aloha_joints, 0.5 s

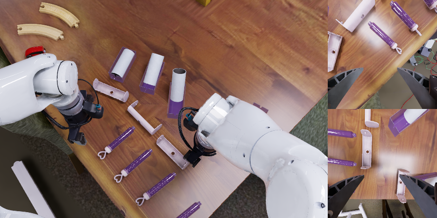R joints 34 -97 -60 -92 118 31 15, 413 19 97, 8 8 -99, 96 -28 6, 83. L joints -23 -8 44 -105 -21 37 -62, 332 355 69, -1 -11 -99, -94 -33 5, 82. Camera 99 -8 1055, 36 17 -92, 43 -90 0
[-0.393, -0.138, 0.761, -1.836, -0.362, 0.640, -1.087, 0.99, 0.599, -1.697, -1.051, -1.607, 2.057, 0.542, 0.264, 1.00]

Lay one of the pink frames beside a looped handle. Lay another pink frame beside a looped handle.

[-0.340, -0.356, 0.741, -1.650, -0.419, 0.521, -1.079, 0.91, 0.560, -1.685, -0.992, -1.678, 2.190, 0.442, 0.114, 0.78]
